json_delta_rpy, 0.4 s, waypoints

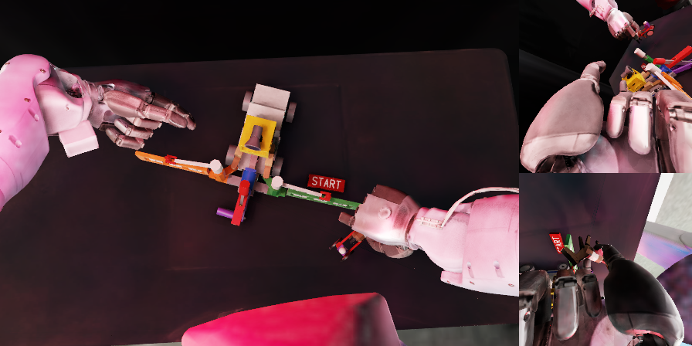R 282 -170 131, 0 -2 -100, -83 -55 1, 18, tips -49 -75 197, -46 -102 197, -28 -75 101, -8 -76 93, 11 -84 84. L 474 120 251, -55 -84 -3, 23 -11 -97, 47, tips -52 67 197, -51 125 197, -28 79 97, -7 80 91, 12 87 82. Camera 240 24 946, 20 -2 -98, -11 -99 0

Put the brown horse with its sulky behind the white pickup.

{"right": {"position": {"x": -14.8, "y": 72.7, "z": -44.4}, "rotation": {"roll": -0.3, "pitch": 0.2, "yaw": 23.7}, "grip": 0.00, "index": {"index_x": 0.0, "index_y": 0.1, "index_z": 0.0}}, "left": {"position": {"x": 0.0, "y": -0.1, "z": 0.0}, "grip": 0.50, "thumb": {"thumb_x": 0.1, "thumb_y": 0.4, "thumb_z": 0.0}, "index": {"index_x": 0.3, "index_y": -0.8, "index_z": -0.1}, "middle": {"middle_x": -0.1, "middle_y": 0.2, "middle_z": -0.2}, "ring": {"ring_x": 0.0, "ring_y": -0.1, "ring_z": 0.1}}}
